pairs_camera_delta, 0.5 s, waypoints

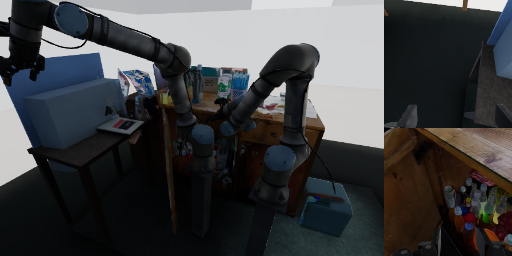R 123 -49 1263, -51 29 81, 81 -15 57, 45. L -623 -165 678, -51 74 45, 18 -42 89, 88. Camera 1201, 0 -89 -45

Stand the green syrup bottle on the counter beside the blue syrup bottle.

R: position x=+20 y=+131 z=+43 rotation rx=-3.7 ry=+3.3 rz=+2.1 grip=+1 | L: position x=+0 y=+0 z=+0
